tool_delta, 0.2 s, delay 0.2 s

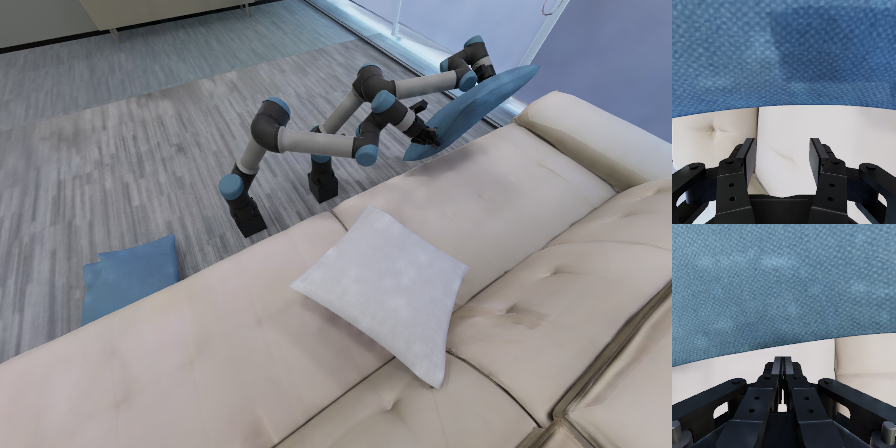R 393 628 771, 83 55 -11, 42 -74 -52, 1. L 733 625 1059, 36 49 -79, -32 86 39, 42. Camera 1243, 0 85 53, 100 0 0

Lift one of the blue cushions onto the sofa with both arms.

R437563552499489502499 L511443615501494502499
